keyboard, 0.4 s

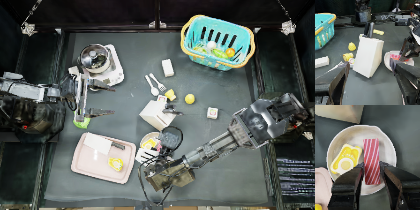R 5 871 124, 5 87 50, 92 15 -37, 23. L -151 715 269, 97 22 -2, -3 5 -100, 68. Camera 903, 0 94 33, 100 0 0

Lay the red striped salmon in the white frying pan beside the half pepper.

R> z15
